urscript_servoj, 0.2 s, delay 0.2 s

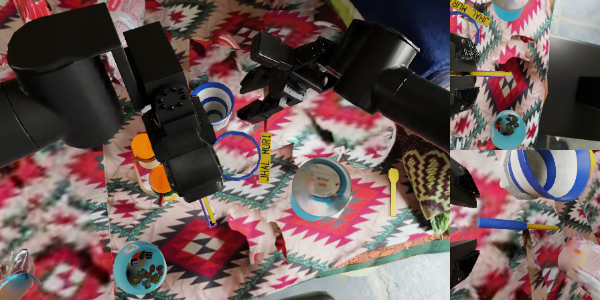R joints -55 -41 68 -78 -31 29 40, 549 -125 71, 23 58 -78, 94 -35 2, 43. L joints -92 30 -93 -104 11 -7 -88, 339 7 259, -25 -7 -96, -15 99 -3, 5. Camera 158 6 865, 34 -8 -94, -23 -97 0
servoj([-0.9669, -0.7153, 1.1785, -1.3664, -0.5352, 0.5131, 0.7058]) # right
rq_move(122) # right
servoj([-1.6036, 0.5282, -1.6160, -1.8211, 0.1912, -0.1242, -1.5392]) # left
rq_move(239) # left

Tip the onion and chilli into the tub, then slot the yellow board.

servoj([-0.9424, -0.7053, 1.1697, -1.3436, -0.5489, 0.5003, 0.6866]) # right
rq_move(125) # right
servoj([-1.6582, 0.4965, -1.6875, -1.7893, 0.2134, -0.1504, -1.5076]) # left
rq_move(255) # left
